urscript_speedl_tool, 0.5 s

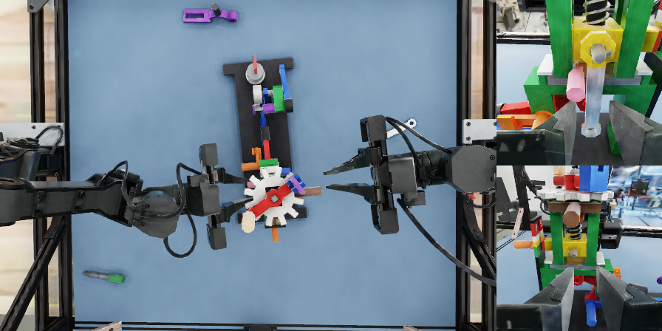R 124 533 -34, -98 11 -14, -14 -2 99, 18. L -11 596 -60, 96 26 10, 10 0 -100, 27. Camera 697, -3 100 -2, 100 3 0

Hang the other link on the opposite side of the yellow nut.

speedl(in_tool([0.000, 0.000, 0.000, 0.00, 0.00, 0.00]), a=5) # right
rq_move(200) # right
speedl(in_tool([-0.001, 0.000, -0.088, 0.00, 0.00, 0.00]), a=5) # left
rq_move(168) # left
